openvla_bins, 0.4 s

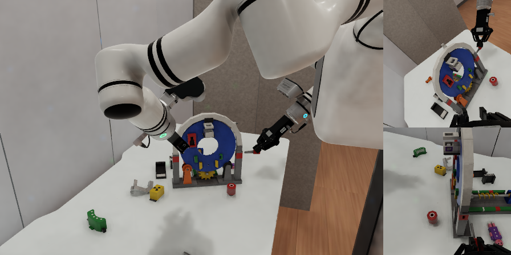R 206 68 941, -70 69 19, -11 -36 93, 8. L -31 34 699, 19 27 94, 68 66 -32, 25. Camera 515, 0 -93 -37

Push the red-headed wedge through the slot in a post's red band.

127 130 123 128 127 129 0 128 128 128 128 128 128 99
